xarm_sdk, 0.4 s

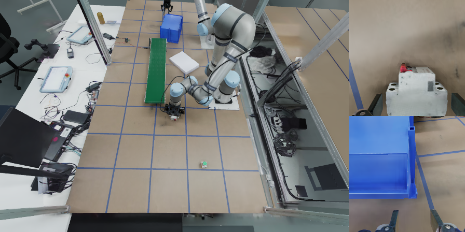R 511 -704 87, 7 76 -65, 99 -11 -3, 44. L 401 563 34, 0 0 -100, 98 -19 0, 88. Camera 437 1127 1035, -3 -48 -88, -100 -1 4
right.set_servo_cartesian([510.7, -704.2, 86.8, -177.5, -49.4, 81.5])
right.set_gripper_position(427)
left.set_servo_cartesian([401.3, 563.2, 33.5, 179.8, 0.2, 79.0])
left.set_gripper_position(850)

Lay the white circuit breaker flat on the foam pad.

right.set_servo_cartesian([510.7, -704.4, 86.5, -177.4, -49.4, 81.4])
right.set_gripper_position(423)
left.set_servo_cartesian([400.4, 563.3, 15.3, 179.9, 0.2, 79.0])
left.set_gripper_position(808)
